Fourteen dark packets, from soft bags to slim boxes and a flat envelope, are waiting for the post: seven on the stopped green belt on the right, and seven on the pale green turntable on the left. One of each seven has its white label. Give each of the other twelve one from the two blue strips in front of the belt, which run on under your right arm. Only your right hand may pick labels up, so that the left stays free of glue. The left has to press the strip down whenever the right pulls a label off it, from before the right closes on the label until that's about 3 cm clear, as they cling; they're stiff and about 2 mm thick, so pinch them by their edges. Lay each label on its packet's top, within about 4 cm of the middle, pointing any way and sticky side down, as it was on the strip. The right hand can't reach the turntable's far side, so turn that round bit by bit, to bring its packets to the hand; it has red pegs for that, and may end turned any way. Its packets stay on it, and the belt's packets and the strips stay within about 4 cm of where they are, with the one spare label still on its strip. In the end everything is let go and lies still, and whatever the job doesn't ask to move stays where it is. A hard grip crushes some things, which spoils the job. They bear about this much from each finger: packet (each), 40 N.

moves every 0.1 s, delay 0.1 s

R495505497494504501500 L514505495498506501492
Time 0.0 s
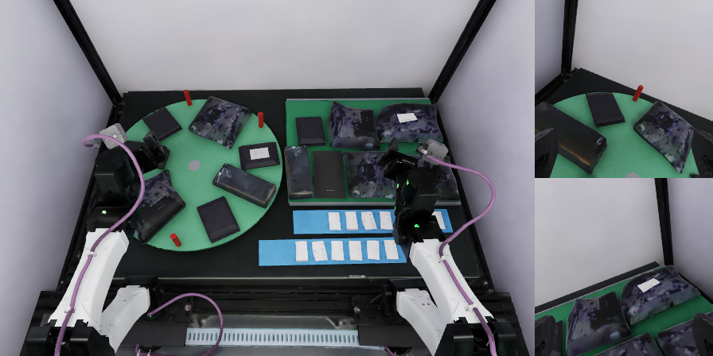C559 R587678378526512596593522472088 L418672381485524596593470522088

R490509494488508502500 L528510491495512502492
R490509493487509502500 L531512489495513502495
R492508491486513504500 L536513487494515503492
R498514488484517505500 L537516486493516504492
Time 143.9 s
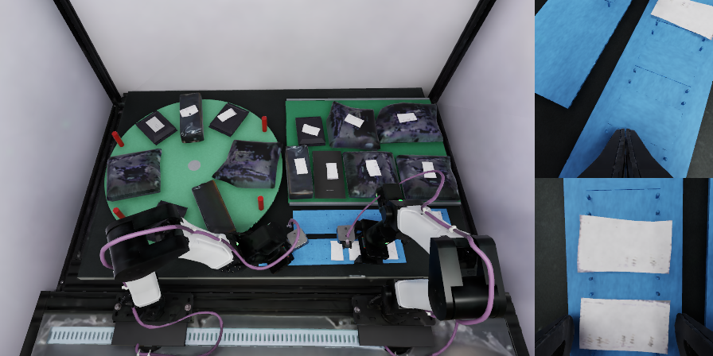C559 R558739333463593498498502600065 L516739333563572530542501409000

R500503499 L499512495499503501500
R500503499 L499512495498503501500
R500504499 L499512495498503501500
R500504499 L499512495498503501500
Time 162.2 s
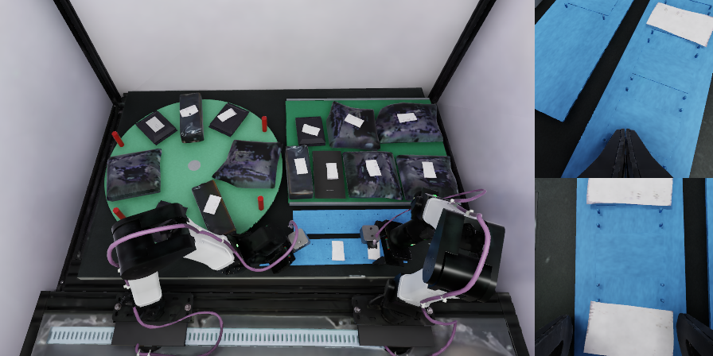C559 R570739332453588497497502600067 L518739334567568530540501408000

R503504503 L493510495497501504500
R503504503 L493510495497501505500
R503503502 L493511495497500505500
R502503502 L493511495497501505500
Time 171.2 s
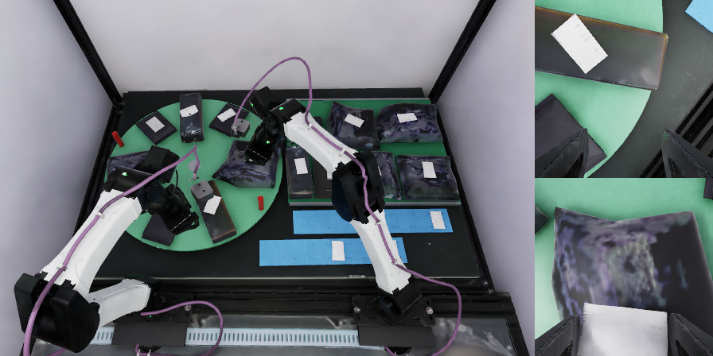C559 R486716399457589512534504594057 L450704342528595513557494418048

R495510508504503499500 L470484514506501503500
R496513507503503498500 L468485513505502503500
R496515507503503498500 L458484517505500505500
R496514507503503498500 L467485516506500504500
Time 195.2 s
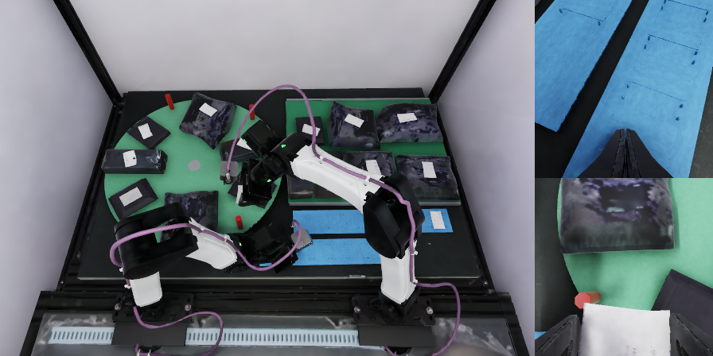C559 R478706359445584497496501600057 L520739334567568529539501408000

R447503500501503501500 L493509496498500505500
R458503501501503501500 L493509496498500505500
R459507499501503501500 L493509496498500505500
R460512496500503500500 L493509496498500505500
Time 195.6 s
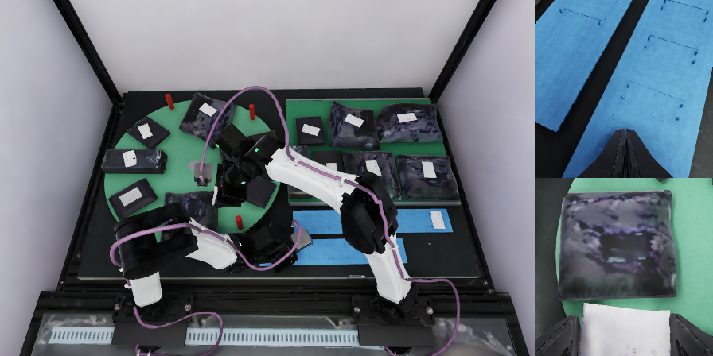C559 R464705359444583498495500600057 L520739334567568529539501408000

R454514496 L493509496498500505500
R463513495 L493509496498500504500
R466519494 L493509496498500504500
R467523495 L493509496498500504500
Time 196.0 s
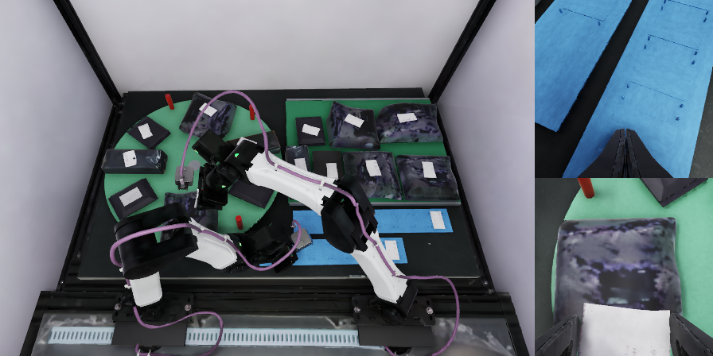C559 R453707358443582498496499600057 L520739334567568529539501408000

R461526497 L493509496498500505500
R469531496500502499500 L493509496498500505500
R482534495499502497500 L493509496498500505500
R492528497499502497500 L493509496498500504500
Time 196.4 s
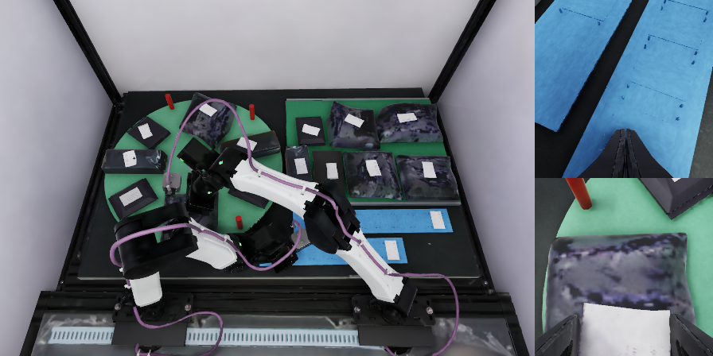C559 R444713357444583498496500600057 L520739334567568529539501408000

R493522501 L493509496498500504500
R493517501 L493509496498500504500
R493514501 L493509496498500505500
R493512501 L493509496498500505500
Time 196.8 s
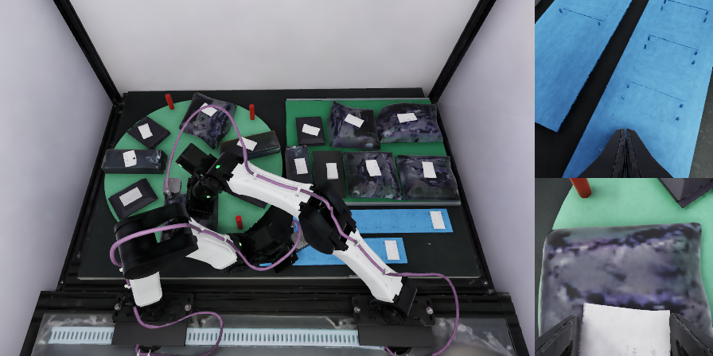C559 R444718356447585497497502600057 L520739334567568529539501408000

R493511501 L493509496498500504500
R493511501 L493509496498500504500
R493511501 L493509496498500504500
R494511500 L493509496498500505500
R496509499 L493509496498500505500
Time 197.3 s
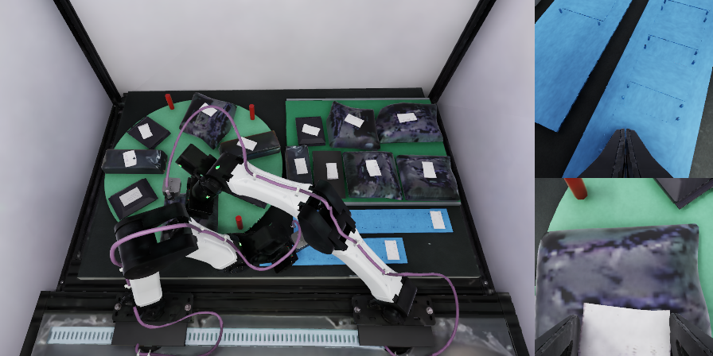C559 R443719357446584498498501600057 L520739334567568529539501408000

R497504498500500500518 L493509496498500504500
R497499498500500500518 L493509496498500504500
R498497499501500500514 L493509496498500504500
R499496500 L493509496498500504500
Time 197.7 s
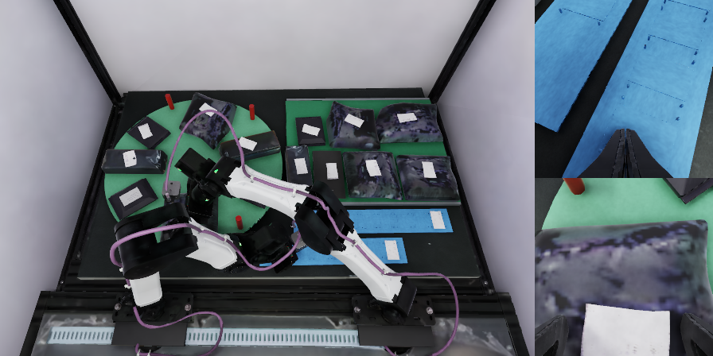C559 R442722356447585498498501600073 L520739334567568529539501408000

R499495501 L493509496498500505500
R500495501 L493509496498500505500
R499471501502499504500 L493509496498500505500
R500448501503499506500 L493509496498500505500
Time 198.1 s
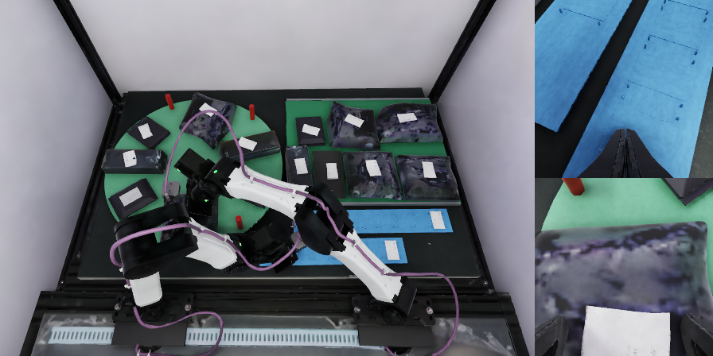C559 R442722356447585499499500600073 L520739334567568529539501408000

R513439502503499505495 L493509496498500505500
R528436502502499504495 L493509496498500504500
R545449502501499501494 L493509496498500504500
R554461502501499499500 L493509496498500505500
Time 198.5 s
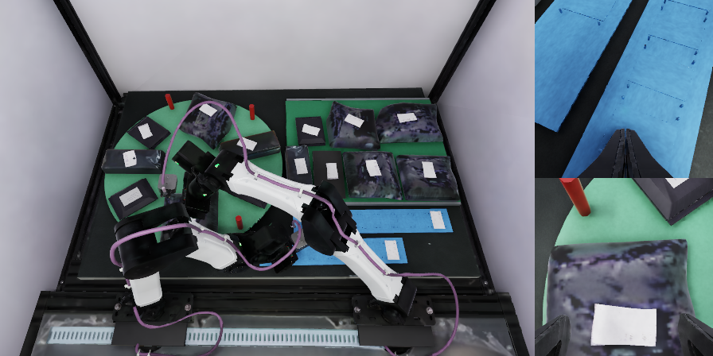C559 R443711356444583501498498600069 L520739334567568529539501408000

R559474506500499498500 L493509496498500505500
R547484506 L493509496498500505500
R544488503499497498500 L493509496498500504500
R545489501499496498500 L493509496498500505500
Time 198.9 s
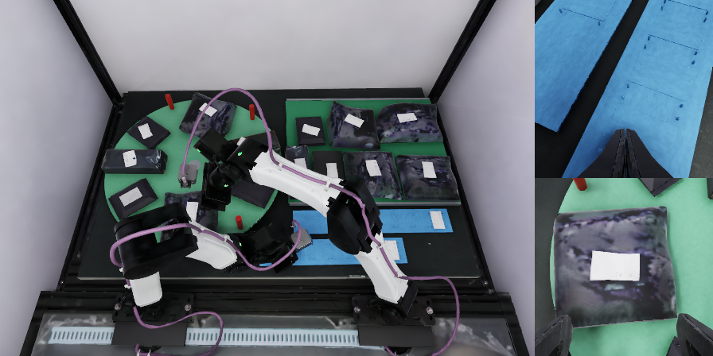C559 R456705359446584502501498600067 L520739334567568529539501408000

R545489499499496498500 L493509496498500505500
R550486500500497498500 L493509496498500505500
R551484501500497499500 L493509496498500504500
R554486500500497498500 L493509496498500504500
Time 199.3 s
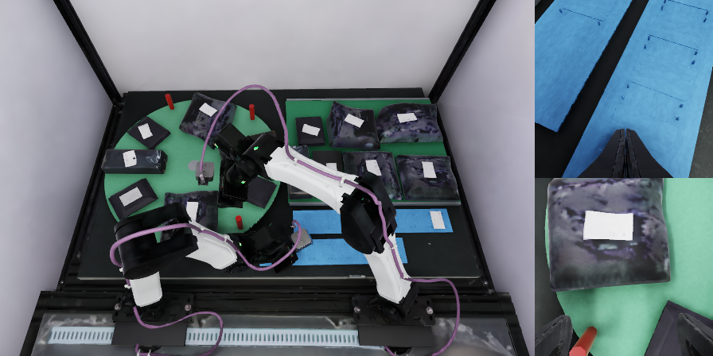C559 R469705361450587502501498600067 L520739334567568529539501408000

R544488499499496499500 L493509496498500505500
R544490498499496498500 L493509496498500505500
R546492496498496498500 L493509496498500505500
R552494495498496497500 L493509496498500505500
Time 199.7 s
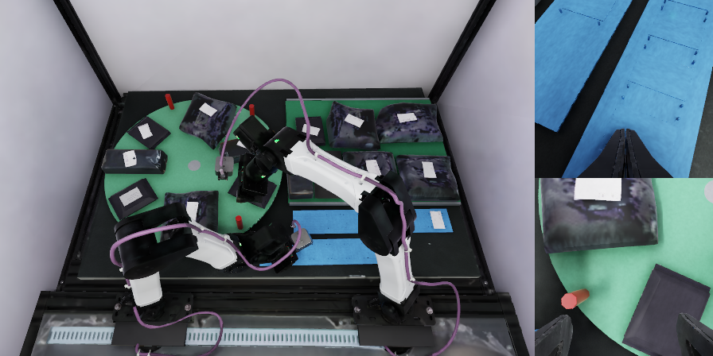C559 R481704363452588503501497600067 L520739334567568529539501408000

R545491495498496498500 L493509496498500504500
R545490495499496498500 L493509496498500504500
R546491492498496498500 L493509496498500505500
R553495490497496497500 L493509496498500505500
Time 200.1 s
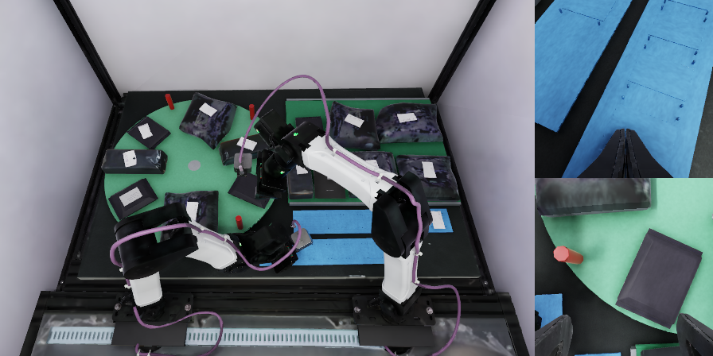C559 R493703365456590503501497600067 L520739334567568529539501408000

R545494490497497498500 L493509496498500505500
R545494488498496498500 L493509496498500504500
R545494485498496498500 L493509496498500504500
R551496483498496497500 L493509496498500505500
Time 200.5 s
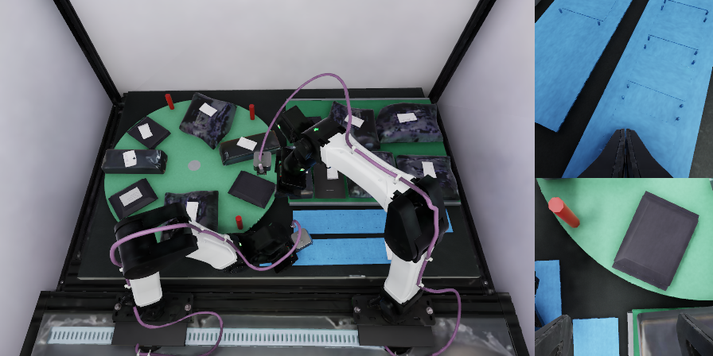C559 R506703366459591503501497600067 L520739334567568529539501408000

R543495485498496498500 L493509496498500505500
R543495482498496497500 L493509496498500505500
R544497479498496497500 L493509496498500505500
R551499477497496496500 L493509496498500504500
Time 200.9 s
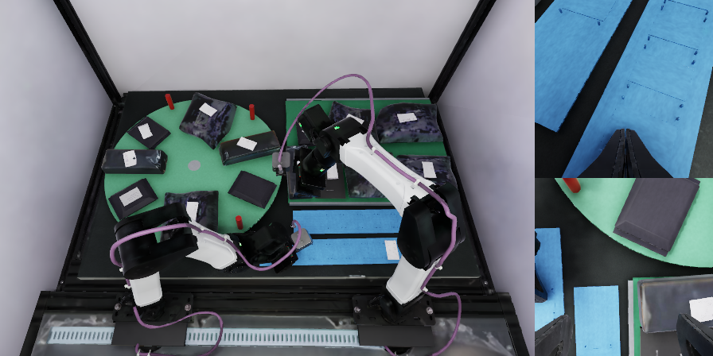C559 R517702365462592503500496600067 L520739334567568529539501408000

R544498479497497496500 L493509496498500504500
R543497478498497496500 L493509496498500505500
R543500474498496495500 L493509496498500505500
R551502471498497494500 L493509496498500505500
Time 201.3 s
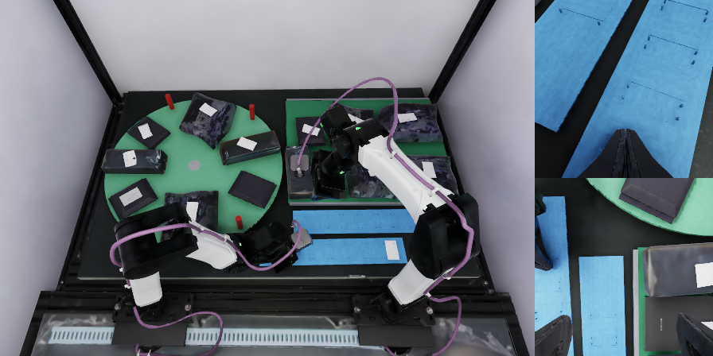C559 R528701363464593504500496600067 L520739334567568529539501408000

R541500475498497495500 L493509496498500505500
R540500474498497495500 L493509496498500505500
R540501471497496495500 L493509496498500504500
R544504468497497494500 L493509496498500505500
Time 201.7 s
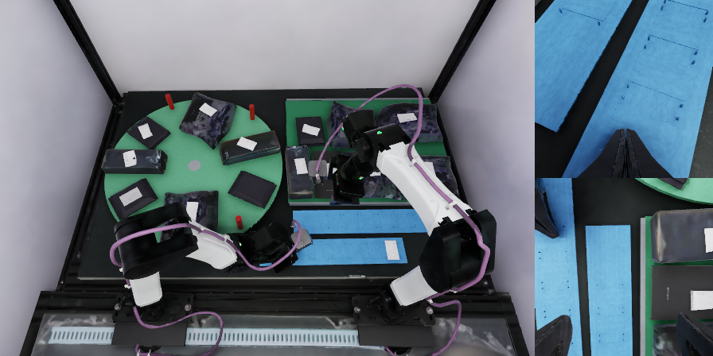C559 R540700359467594505500495600067 L520739334567568529539501408000

R548502465497498494500 L493509496498500505500
R546502464498497494500 L493509496498500505500
R547502462497497494500 L493509496498500505500
R537503467496496495500 L493509496498500505500
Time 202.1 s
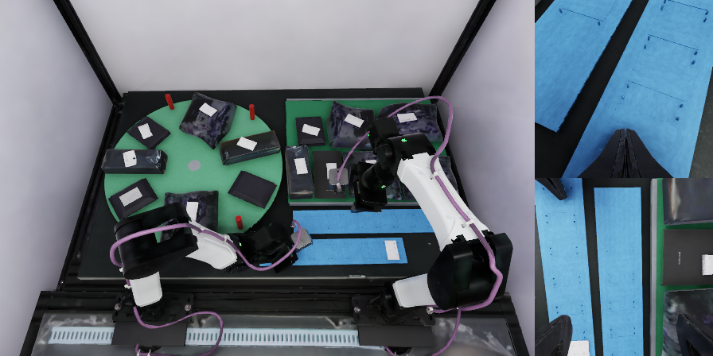C559 R553700353472596507501493600067 L520739334567568529539501408000

R536504466496496495500 L493509496498500504500
R537505465495495495500 L493509496498500504500
R540506463495496495500 L493509496498500505500
R541510462495496495500 L493509496498500505500
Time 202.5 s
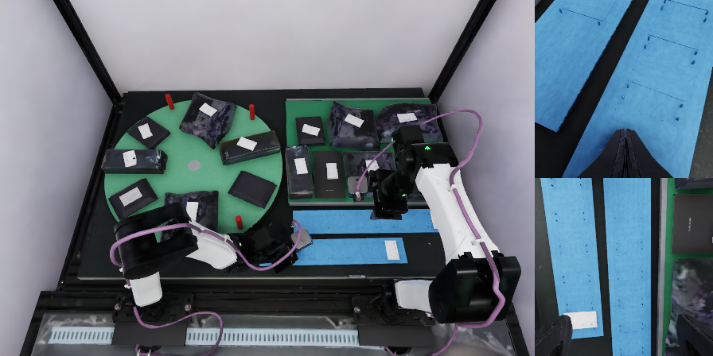C559 R565700348476597509501491600067 L520739334567568529539501408000

R538516461494495495500 L493509496498500505500
R532519463494495496500 L493509496498500504500
R525527467493495496500 L493509496498500505500
R520535471493494497500 L493509496498500505500
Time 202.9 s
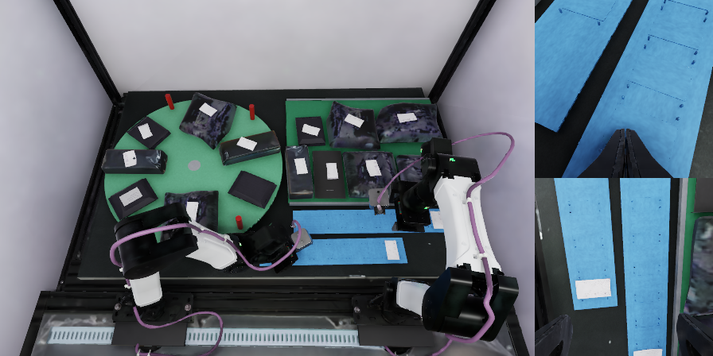C559 R577703342482598509502492600067 L520739334567568529539501408000

R518542475493495497500 L493509496498500505500
R513532482495496498500 L493509496498500505500
R509533488497496497500 L493509496498500505500
R506537491496496498500 L493509496498500504500
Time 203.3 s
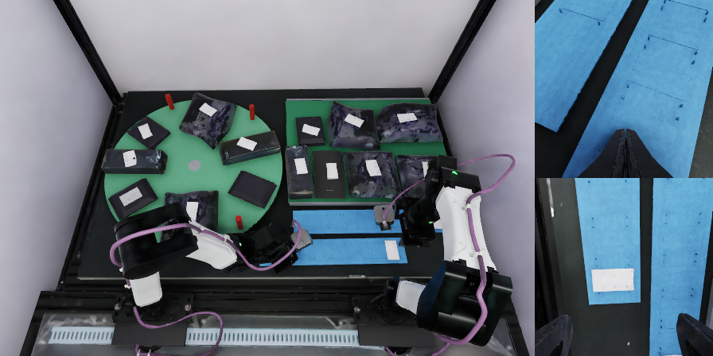C559 R582713336484599503500497600067 L520739334567568529539501408000

R505544489495497498500 L493509496498500505500
R504537490495498499500 L493509496498500505500
R503531493497499499500 L493509496498500505500
R502526495 L493509496498500504500
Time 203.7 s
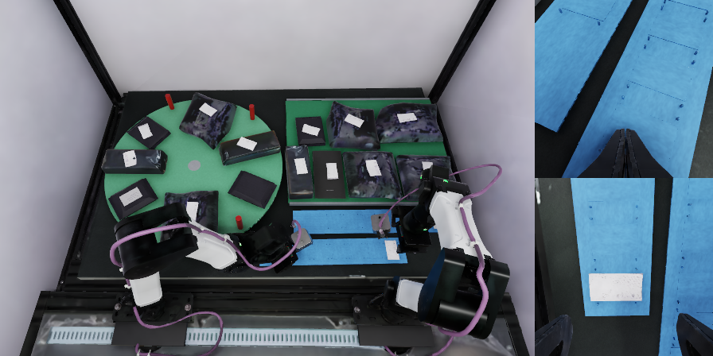C559 R583723335486599500498500600067 L520739334567568529539501408000

R501526493 L493509496498500505500
R500524491497499501500 L493509496498500505500
R500520491497499501500 L493509496498500505500
R499517490497499501500 L493509496498500505500
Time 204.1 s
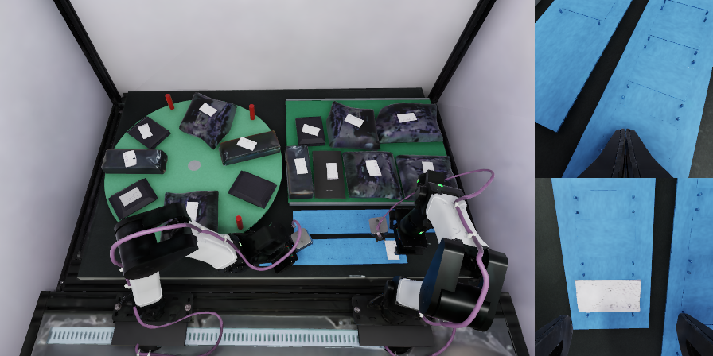C559 R584730336488599501498499600067 L520739334567568529539501408000

R499515489497499501500 L493509496498500505500
R498515488497499501500 L493509496498500505500
R498515487496499501500 L493509496498500505500
R498515487496499502500 L493509496498500505500
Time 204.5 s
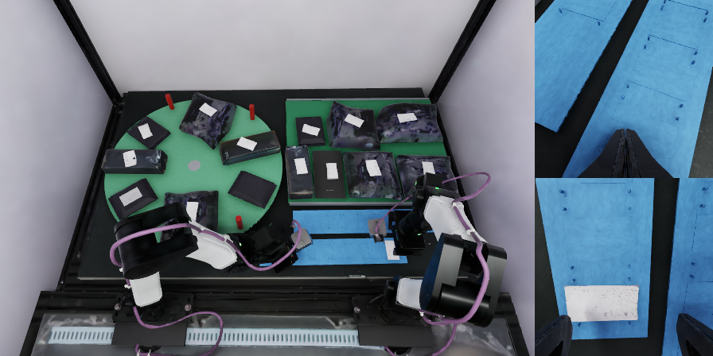C559 R584734337488599502498498600067 L520739334567568529539501408000

R498512487495499502500 L493509496498500505500
R498508486496499502500 L493509496498500505500
R498506486496499502500 L493509496498500505500
R497505485496499502500 L493509496498500505500
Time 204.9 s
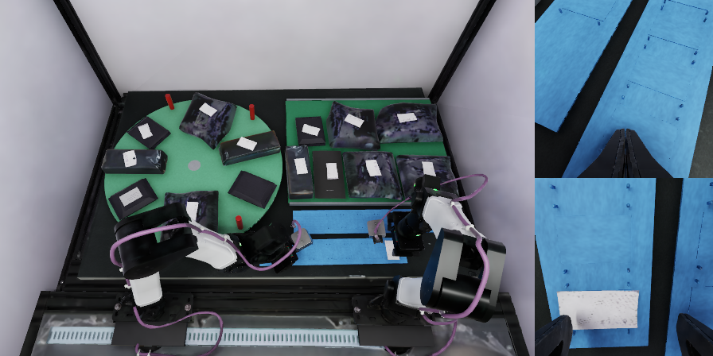C559 R584736337488599502498498600067 L520739334567568529539501408000

R497505485495499502500 L493509496498500505500
R497504485495499502500 L493509496498500505500
R497503487496499502500 L493509496498500505500
R498502489496500502500 L493509496498500505500
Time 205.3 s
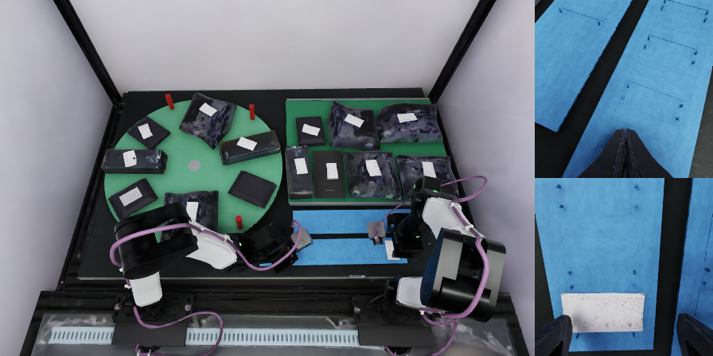C559 R584737336488599501497499600067 L520739334567568529539501408000

R498501492497500501500 L493509496498500504500
R498499495 L493509496498500505500
R498499497 L493509496498500505500
R498499499 L493509496498500505500
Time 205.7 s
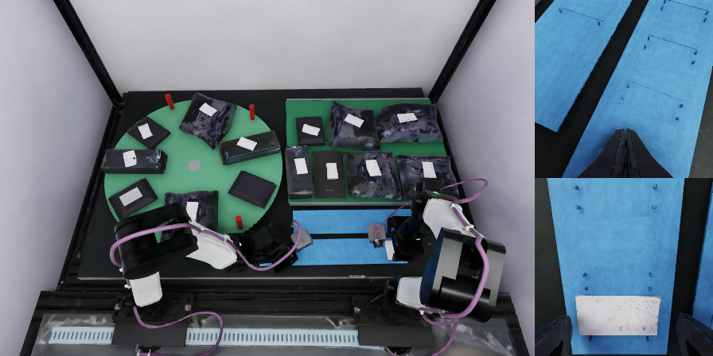C559 R584737334487599498497501600067 L520739334567568529539501408000

L493509496498500504500
L493509496498500505500
L493509496498500505500
L493509496498500505500
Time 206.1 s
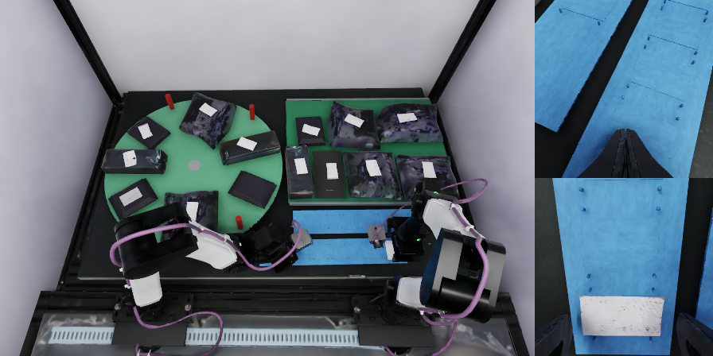C559 R584737333487599498497502600067 L520739334567568529539501408000

L493509496498500505500
L493509496498500505500
R501502499 L493509496498500505500
R503504498 L493509496498500504500
R503505498 L493509496498500505500
R502504500 L493509496498500505500
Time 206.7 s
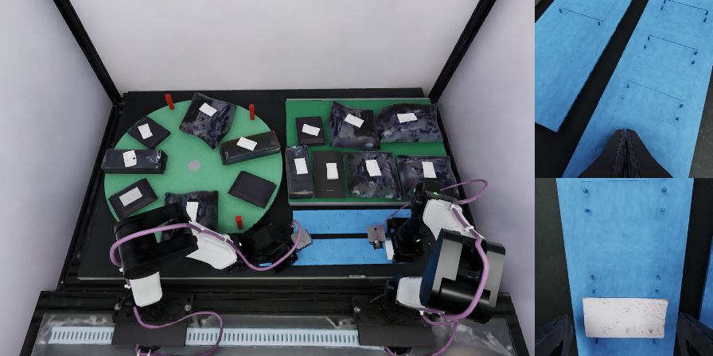C559 R584737332486599497497503600067 L520739334567568529539501408000

R503504503 L493509496498500505500
R503504504 L493509496498500505500
R504505505 L493509496498500505500
R503505504 L493509496498500504500
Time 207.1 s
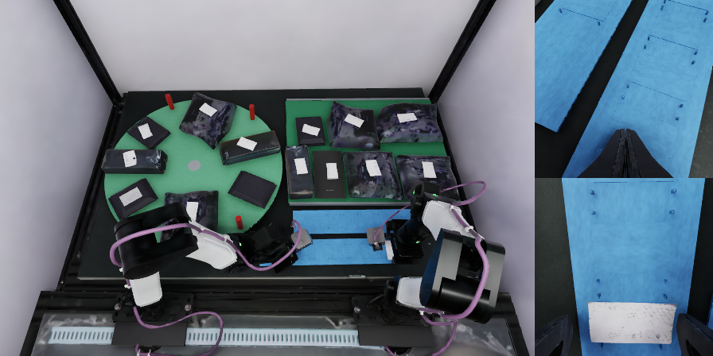C559 R583738332486599497497503600067 L520739334567568529539501408000

R503505504 L493509496498500505500
R503506504 L493509496498500504500
R503506504 L493509496498500505500
R503506504 L493509496498500505500
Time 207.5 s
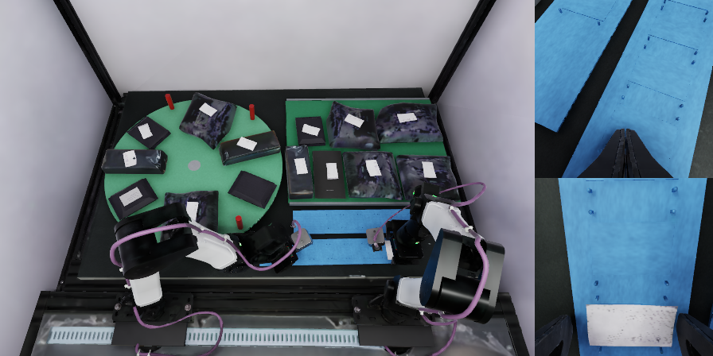C559 R583739332487599497497502600067 L520739334567568529539501408000

R503505504 L493509496498500505500
R503504504 L493509496498500505500
R503504504 L493509496498500505500
R503504504 L493509496498500504500
R503503503 L493509496498500505500
R503503502 L493509496498500505500
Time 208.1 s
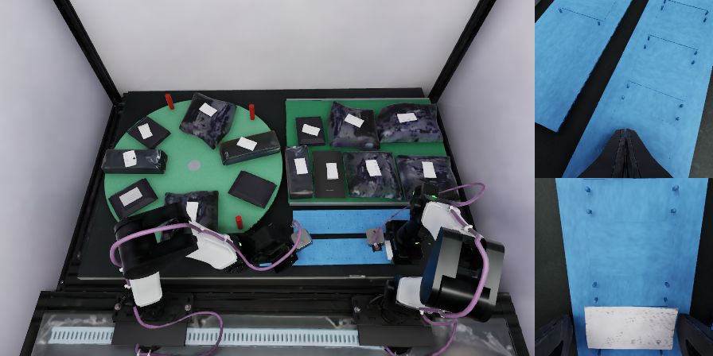C559 R583739332486599497497502600067 L520739334567568529539501408000

R503503502 L493509496498500505500
R503503503 L493509496498500505500
R503503502 L493509496498500505500
R503503502 L493509496498500505500
R503503502 L493509496498500505500
R503503502 L493509496498500505500
R503503502 L493509496498500505500
R503503502 L493509496498500505500
R503503502500499499485 L493509496498500505500
R503503502500499499485 L493509496498500505500
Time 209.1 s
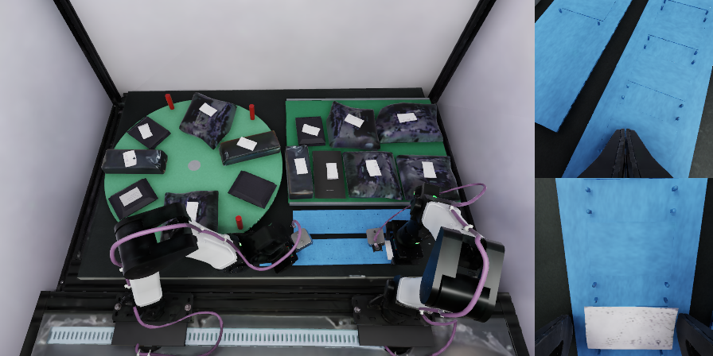C559 R583739332486599498497502600065 L520739333567568529539501408000

R503503502500500499490 L493509496498500505500
R502503499499500499495 L493509496498500505500
R502503499499500499495 L493509496498500505500
R502503499499500499495 L493509496498500505500
R504500499499500499505 L493509496498500505500
R506498499 L493509496498500504500
R505495500 L493509496498500505500
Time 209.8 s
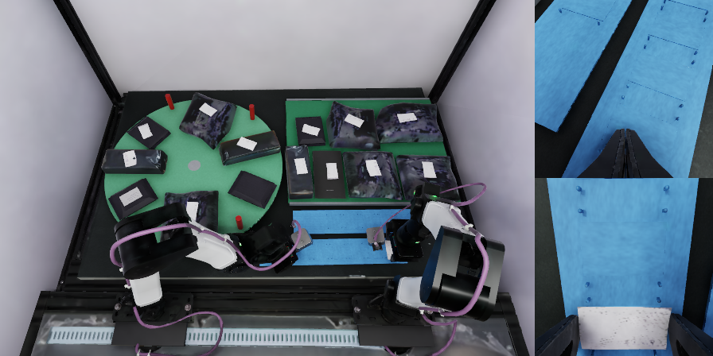C559 R583740333485599499497501600057 L520739333567568529539501408000

R506492501 L493509496498500505500
R506478501 L493509496498500505500
R506465501 L493509496498500505500
R504467501 L493509496498500505500
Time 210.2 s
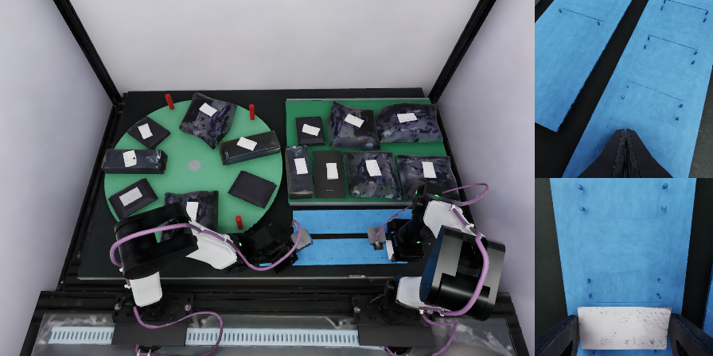C559 R584738333485599498498501600057 L520739333567568529539501408000

R502476498 L493509496498500505500
R499489492 L493509496498500505500
R499494492497499500500 L493509496498500505500
R500494496 L493509496498500505500
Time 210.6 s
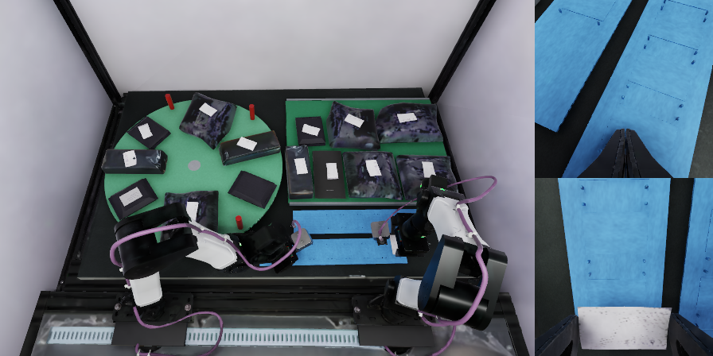C559 R585732334486599499498500600057 L520739333567568529539501408000

R501494497 L493509496498500505500
R501494499 L493509496498500505500
R501495501 L493509496498500505500
R501496502 L493509496498500505500
